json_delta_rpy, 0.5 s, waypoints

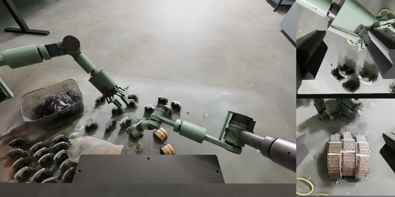R 559 93 101, 44 36 -83, 63 -78 -1, 74. L 544 129 357, -30 -59 -75, 5 78 -63, 44. Base. Camera 107 0 928, 64 0 -77, 0 -100 0

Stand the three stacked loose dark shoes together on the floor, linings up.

{"right": {"position": {"x": -15.9, "y": -14.6, "z": 73.8}, "rotation": {"roll": 0.2, "pitch": -0.2, "yaw": 0.0}, "grip": 1.00}, "left": {"position": {"x": 0.3, "y": -0.2, "z": 0.3}, "rotation": {"roll": 0.0, "pitch": -0.1, "yaw": 0.1}, "grip": 0.61}}
